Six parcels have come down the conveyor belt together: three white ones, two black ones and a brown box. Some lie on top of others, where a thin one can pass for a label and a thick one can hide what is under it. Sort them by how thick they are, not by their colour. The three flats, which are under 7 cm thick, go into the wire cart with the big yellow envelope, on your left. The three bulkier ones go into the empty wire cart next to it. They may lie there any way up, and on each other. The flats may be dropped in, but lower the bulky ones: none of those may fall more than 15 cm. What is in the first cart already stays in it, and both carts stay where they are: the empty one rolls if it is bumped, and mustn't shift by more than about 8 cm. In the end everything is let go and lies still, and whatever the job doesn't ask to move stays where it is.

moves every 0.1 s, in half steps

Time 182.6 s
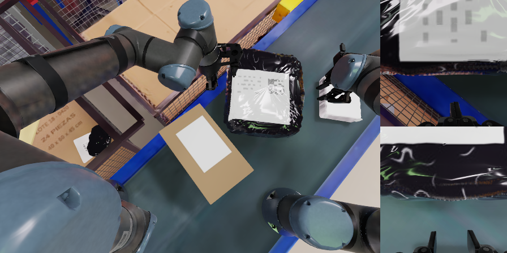C574 R610665327476597503511500599040 L519665338523597498489500401000

R494542498 L504542500
R494536500 L504536500
R490528500 L510530498
R484522500 L514522498
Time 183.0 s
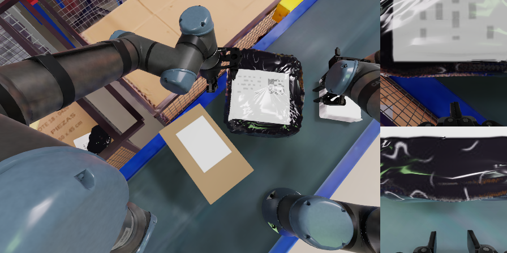C574 R609669328476597503512500599040 L520669338523597498489500401000

R480516500 L518516496
R478512500 L520512496
R478510502 L520510498
R480510502 L520508500
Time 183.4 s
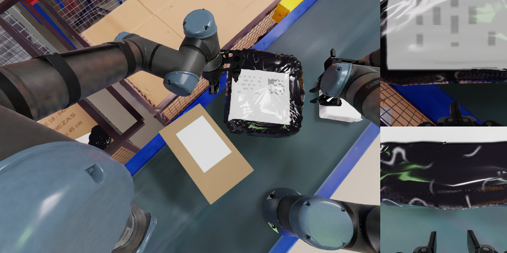C574 R607670328476597503512500599040 L522671337523597497489500401000

R482508502 L518506500
R484506500 L518504500
R484504500 L516502500
R486504500 L514502500
